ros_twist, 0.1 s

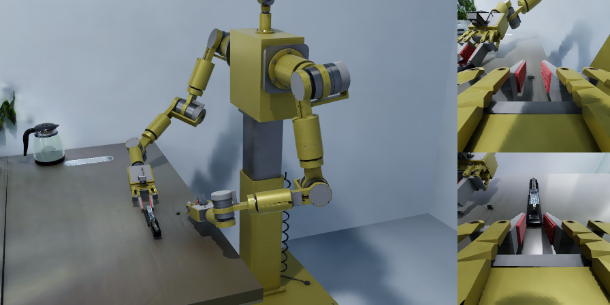R 476 34 17, 5 91 -40, 100 -6 0, 28. L 316 103 31, 0 -96 -26, -100 0 1, 25. Base. Camera 812 1783 872, -33 -88 -34, -94 35 0

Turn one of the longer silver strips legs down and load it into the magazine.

right_twist: {linear: {x: 0.000, y: 0.000, z: 0.000}, angular: {x: 0.00, y: 0.00, z: 0.00}}
right_gripper: {position: 0.017}
left_twist: {linear: {x: 0.018, y: -0.009, z: -0.001}, angular: {x: -0.01, y: -0.01, z: 0.06}}
left_gripper: {position: 0.026}
cmd_vel: {linear: {x: 0.000, y: 0.000}, angular: {z: 0.00}}
